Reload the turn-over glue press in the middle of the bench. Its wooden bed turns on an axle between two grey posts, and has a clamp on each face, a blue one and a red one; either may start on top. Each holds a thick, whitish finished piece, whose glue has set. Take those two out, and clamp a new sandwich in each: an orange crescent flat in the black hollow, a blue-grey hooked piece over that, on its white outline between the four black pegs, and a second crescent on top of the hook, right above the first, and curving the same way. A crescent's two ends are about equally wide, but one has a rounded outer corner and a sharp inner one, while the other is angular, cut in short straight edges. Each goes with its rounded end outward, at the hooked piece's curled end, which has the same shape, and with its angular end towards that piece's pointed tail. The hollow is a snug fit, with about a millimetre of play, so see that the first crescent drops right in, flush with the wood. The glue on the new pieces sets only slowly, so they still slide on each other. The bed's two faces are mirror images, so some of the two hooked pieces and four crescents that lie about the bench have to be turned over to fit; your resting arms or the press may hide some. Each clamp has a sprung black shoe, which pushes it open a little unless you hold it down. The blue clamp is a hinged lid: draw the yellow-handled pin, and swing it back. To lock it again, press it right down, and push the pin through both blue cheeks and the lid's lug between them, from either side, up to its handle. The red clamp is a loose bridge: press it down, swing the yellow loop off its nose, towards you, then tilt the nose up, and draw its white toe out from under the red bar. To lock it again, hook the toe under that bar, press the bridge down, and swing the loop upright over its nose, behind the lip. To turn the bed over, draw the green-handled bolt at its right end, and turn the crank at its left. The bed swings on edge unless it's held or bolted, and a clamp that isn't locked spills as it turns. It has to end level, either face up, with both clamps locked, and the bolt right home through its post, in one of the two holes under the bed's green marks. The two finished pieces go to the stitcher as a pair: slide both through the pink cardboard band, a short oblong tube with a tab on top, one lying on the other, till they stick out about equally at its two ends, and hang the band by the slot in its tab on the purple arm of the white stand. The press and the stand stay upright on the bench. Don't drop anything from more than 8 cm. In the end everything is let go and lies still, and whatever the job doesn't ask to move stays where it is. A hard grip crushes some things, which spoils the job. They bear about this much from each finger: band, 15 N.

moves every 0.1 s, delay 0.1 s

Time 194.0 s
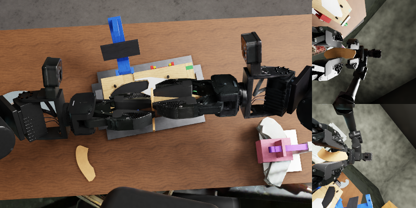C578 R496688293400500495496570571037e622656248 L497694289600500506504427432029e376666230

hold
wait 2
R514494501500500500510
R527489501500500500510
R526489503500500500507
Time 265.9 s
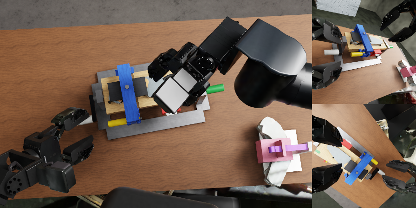C578 R507714306464593492435481573049e604653271 L459725286556566550510554417049e380671180

R583529511484538501500e538507452
R567523503488529498500e526501463
R541513500493517498500e514499478
R515504499497506500500e506499491
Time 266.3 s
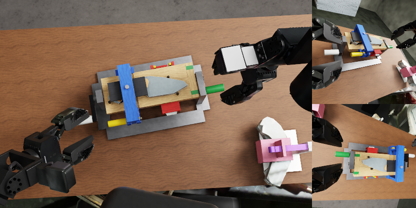C578 R537725310459591492479499598049e619657253 L459725286556566550510554417049e380671180

R503500500
hold
hold
hold
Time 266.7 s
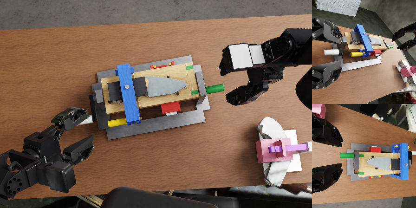C578 R539725310458591492482500598049e620657252 L459725286556566550510554417049e380671180

hold
R497505499500500500483
R494510499500500500483
R494510498500500500487
R495508499500500500494
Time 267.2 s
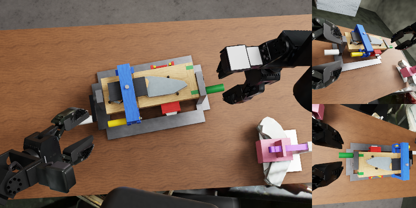C578 R538727310458591492482500598035e620658252 L459725286556566550510554417049e380671180

R496507499
R495507498
R496507499
R496507499
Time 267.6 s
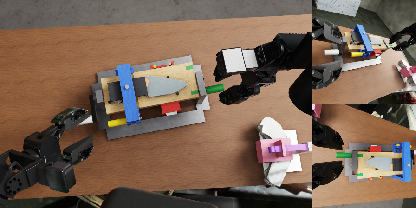C578 R537730309458591493482500598032e619659253 L459725286556566550510554417049e380671180

R497506499
R497505499
R498503500500500499478
R499502500500500499478
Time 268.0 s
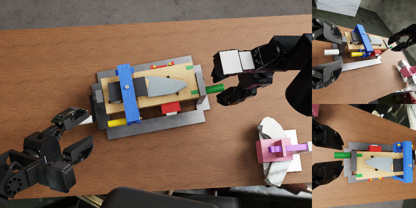C578 R536732309458591493482500598030e618660253 L459725286556566550510554417049e380671180

R498501499500500500483
R498500499500500500493
R499500499500499500493
R499500499500499500493
